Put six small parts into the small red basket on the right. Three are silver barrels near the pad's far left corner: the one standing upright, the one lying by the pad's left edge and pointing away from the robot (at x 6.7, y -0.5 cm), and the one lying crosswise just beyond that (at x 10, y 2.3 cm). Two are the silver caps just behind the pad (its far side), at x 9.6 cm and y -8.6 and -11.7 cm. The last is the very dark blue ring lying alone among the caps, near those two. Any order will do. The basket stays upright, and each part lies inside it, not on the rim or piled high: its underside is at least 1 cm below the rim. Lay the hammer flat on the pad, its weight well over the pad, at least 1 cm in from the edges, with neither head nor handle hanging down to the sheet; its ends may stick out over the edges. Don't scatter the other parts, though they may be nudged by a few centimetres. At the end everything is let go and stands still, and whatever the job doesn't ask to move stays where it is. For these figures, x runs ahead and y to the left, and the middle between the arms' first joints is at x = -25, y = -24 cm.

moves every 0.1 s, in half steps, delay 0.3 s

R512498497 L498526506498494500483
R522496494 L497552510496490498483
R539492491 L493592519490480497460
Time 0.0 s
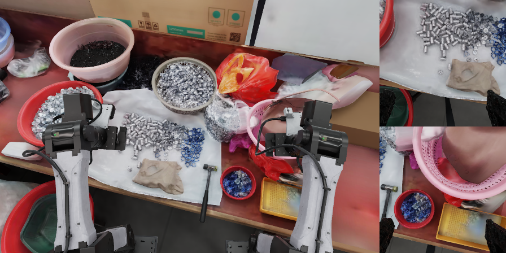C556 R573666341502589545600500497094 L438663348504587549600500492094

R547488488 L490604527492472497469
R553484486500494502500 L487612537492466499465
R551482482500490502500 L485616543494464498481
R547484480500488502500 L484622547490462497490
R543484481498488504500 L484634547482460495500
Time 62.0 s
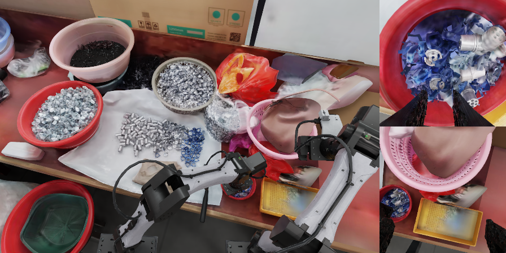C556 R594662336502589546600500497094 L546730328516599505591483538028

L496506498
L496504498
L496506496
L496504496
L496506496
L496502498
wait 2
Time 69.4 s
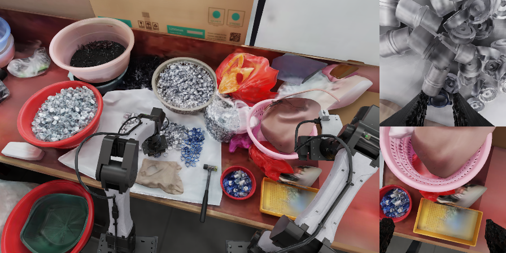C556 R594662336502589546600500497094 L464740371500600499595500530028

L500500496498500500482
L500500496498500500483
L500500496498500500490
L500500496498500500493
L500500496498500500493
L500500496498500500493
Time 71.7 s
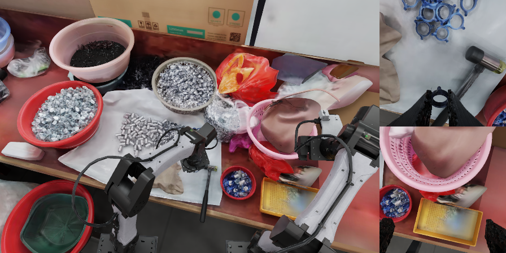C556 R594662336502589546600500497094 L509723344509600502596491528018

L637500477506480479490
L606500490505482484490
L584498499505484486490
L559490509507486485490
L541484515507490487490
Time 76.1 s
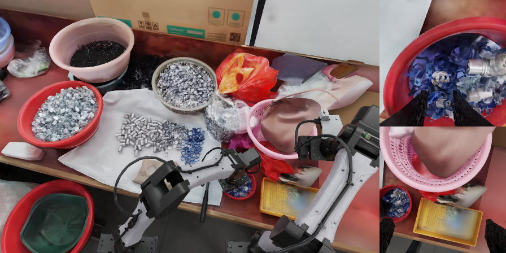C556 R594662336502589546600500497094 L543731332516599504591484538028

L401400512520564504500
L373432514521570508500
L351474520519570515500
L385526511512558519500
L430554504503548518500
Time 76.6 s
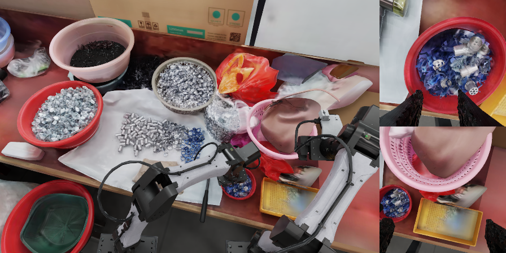C556 R594662336502589546600500497094 L539719334518598508597481512037

L472554502501532510500
L492548503500522506500
L494538502498512504500
L492528501498508502500
L490518499
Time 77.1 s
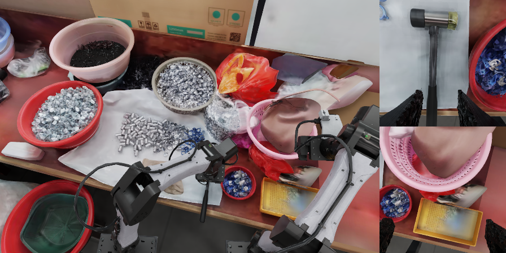C556 R594662336502589546600500497094 L521722336510599507598491485037

L492512499
L490512497
L490512497
L492508497
L496500500
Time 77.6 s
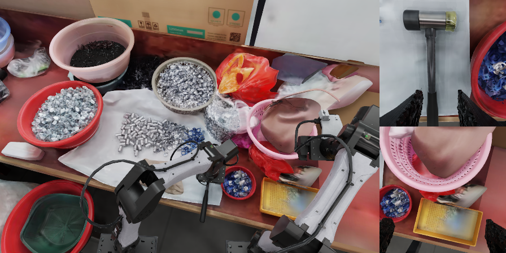C556 R594662336502589546600500497094 L522725336509599507598492482037

L500496502
L500494502
L500494500
L500494498
L502494498
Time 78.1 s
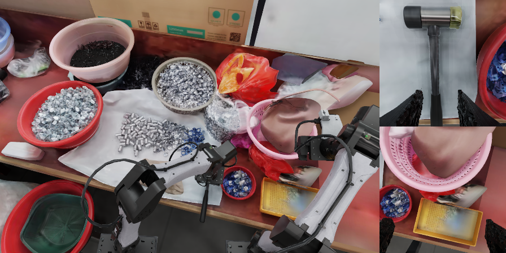C556 R594662336502589546600500497094 L521728336508599506598493480037

L502494498
L502492498
L502492498
L502494498
L497512492498500504500
L493532485495500508500
L488552481491500513500
L488566481487500517500
L493566487487498517500
L495568488487498515500
L499554490489498513500
L501542492493500509500
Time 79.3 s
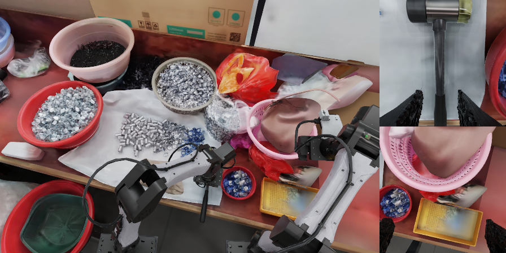C556 R594662336502589546600500497094 L519730335506600505598495480037

L502534494495500508500
L504530496494500506500
L502530494494498506500
L502530494494498506500
L502528494494498506500
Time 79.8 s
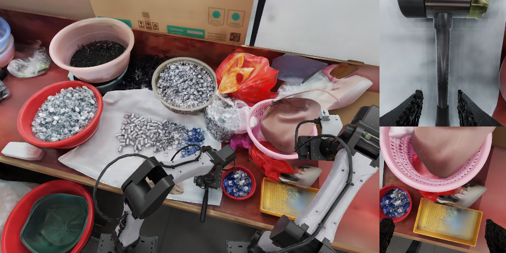C556 R594662336502589546600500497094 L518736334502600501598499481037

L502528494494498506500
L502524496496500506500
L506510498
L508498499
L508496501
L504496504
L502496504
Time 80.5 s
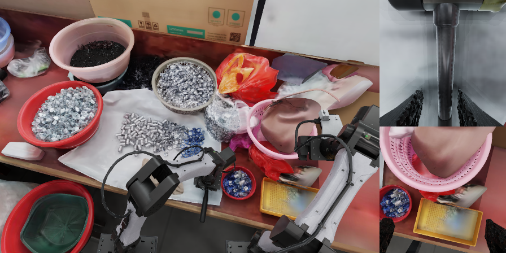C556 R594662336502589546600500497094 L518740333498600499598501480037

hold
hold
hold
L498500500500500500462
L498500500500500500462
L498500500500500500484
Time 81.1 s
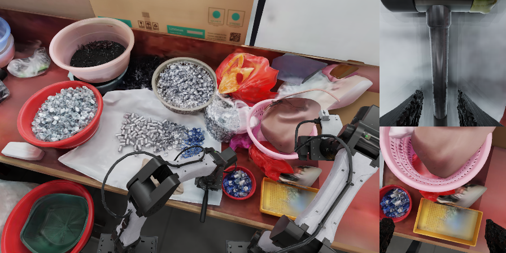C556 R594662336502589546600500497094 L519739333499600499598501480037

L498500500500500500489
L498500500500500500488
L498500500500500500488
L498484500502500498490
L498468500504500496490
L500440500505500492490
L500412500509500489490
L496388502507480489490
L492372503507460489490
L477380508505442490490
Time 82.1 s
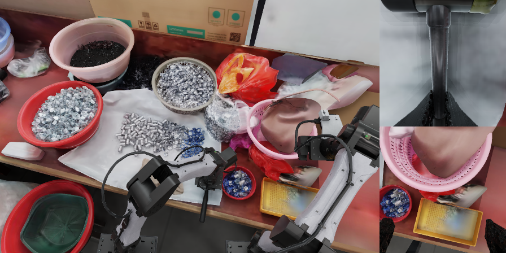C556 R594662336502589546600500497094 L519739333499600499598501481012

L456398505502430494490
L430426508498424496490
L419444512498420496490
L415458515500420496490
L410470507498420496490
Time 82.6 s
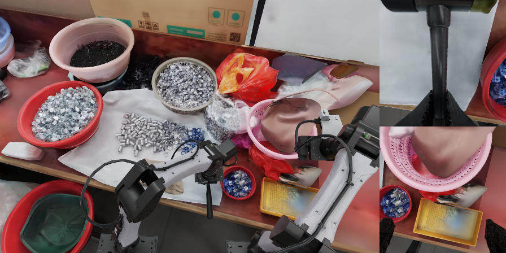C556 R594662336502589546600500497094 L517724335504600503600496506012

L412480503498422498490
L414482505498422496490
L416482509500422496490
L419480510504422494490
L421482512504422494490
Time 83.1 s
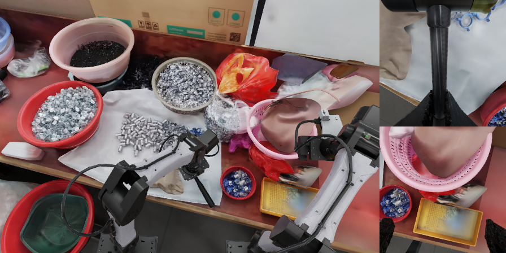C556 R594662336502589546600500497094 L504721340503600503587496548012

L425482512506422494490
L427484518505422492490
L427486518507422491490
L429492518508422493490
L433500515506424494490
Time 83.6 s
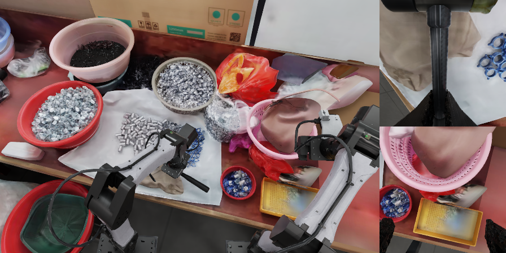C556 R594662336502589546600500497094 L487721343502600502550497587012

L451518512502446496490
L464534507498466500490
L482536501496484500490
L492538499494492502490
L496532496494496502490
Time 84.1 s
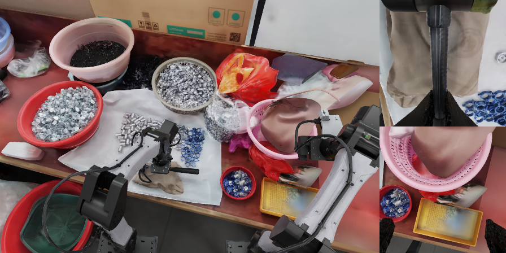C556 R594662336502589546600500497094 L474723346502600502508498600012

L496524494494498502490
L493514492
L493510492
L493506492
L493504492
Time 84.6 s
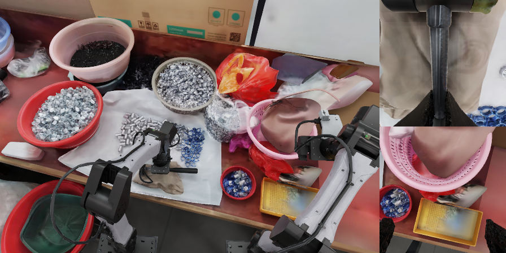C556 R594662336502589546600500497094 L473729347500600499504501600012

L493504491
L493504491
L493504491
L493502492
L496500496
L498500496
L498500496
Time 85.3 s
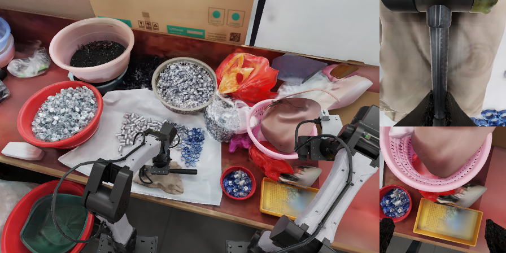C556 R594662336502589546600500497094 L473730347500600498504502600012

L498500496
L498500496
L498500496
L498500496
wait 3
L498500496498498500514
L498500496500498500514
L500498498500500500512
L504498504
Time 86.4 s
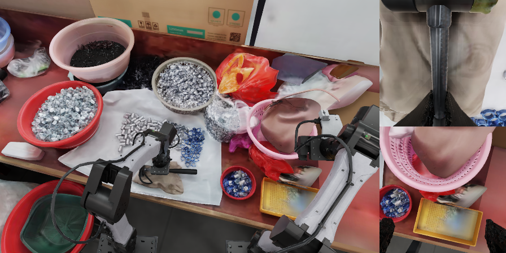C556 R594662336502589546600500497094 L472730347500600499504501600012

L504498506
L504498506
L502478506
L502458506
L502414506502500500512
L504372506502502500512
L502344502502502500527
L497338488498500500521
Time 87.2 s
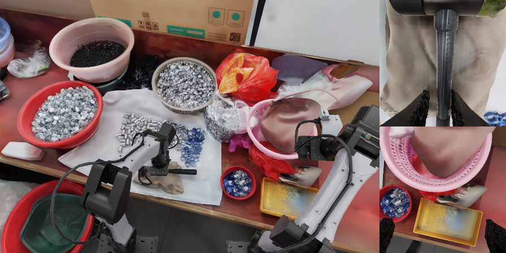C556 R594662336502589546600500497094 L472730346500600498503502600025

L490372475490500503513
L487404467486500505500
L489448465486502505500
L491474469488502505500
L494488478490502503500
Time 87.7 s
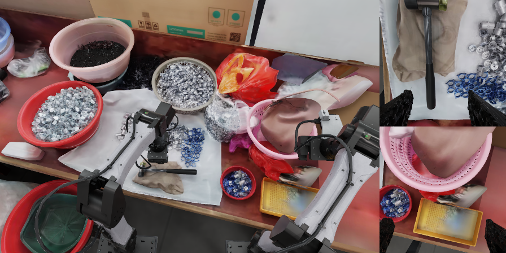C556 R594662336502589546600500497094 L473702351502600504502496600058

L497488486494500500500
L499488490
L502488494
L502488496
L502492500
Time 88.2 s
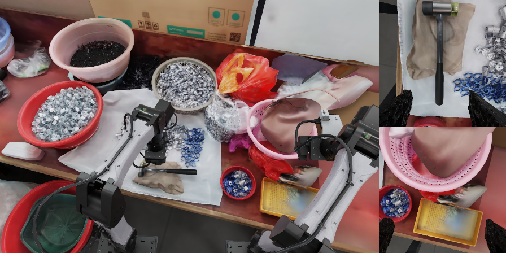C556 R594662336502589546600500497094 L472699348500600500502500600059

hold
hold
hold
hold
hold
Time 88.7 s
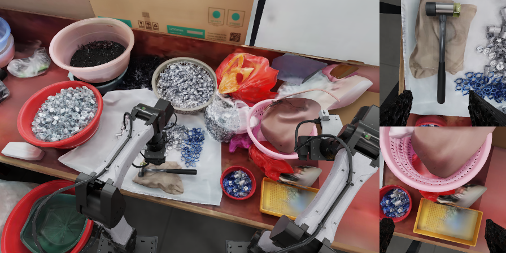C556 R594662336502589546600500497094 L472697347500600499502501600059

hold
hold
hold
hold
hold
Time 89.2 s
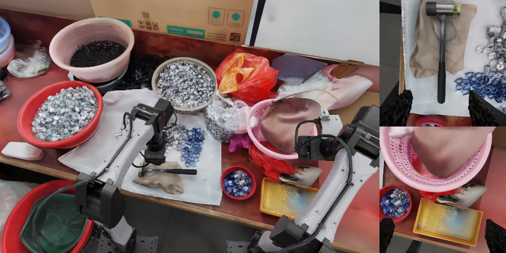C556 R594662336502589546600500497094 L472697347500600499502501600059

hold
hold
hold
hold
hold
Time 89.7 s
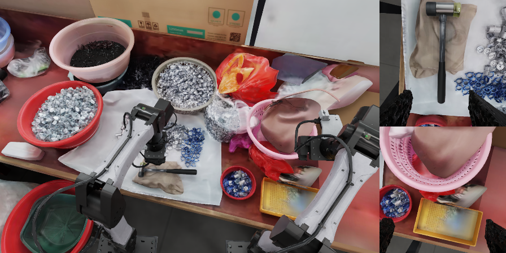C556 R594662336502589546600500497094 L472697347500600499502501600059

done
